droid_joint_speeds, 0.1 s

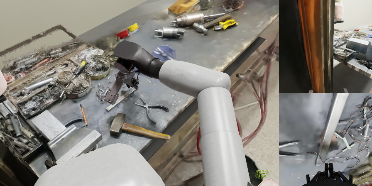R joints 97 31 -113 -56 -3 -3 62, 635 -282 44, 36 -15 -92, 80 56 22, 2. L joints 64 23 -67 -120 -51 12 -56, 250 436 131, 89 -35 -28, -37 -93 1, 71. Camera -43 -10 795, 61 -29 -74, -44 -90 -1

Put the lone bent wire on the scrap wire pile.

[-0.04, -0.12, 0.05, 0.07, 0.05, 0.18, -0.02, 1.00, 0.00, 0.00, 0.00, 0.00, 0.00, 0.00, 0.00, 0.00]
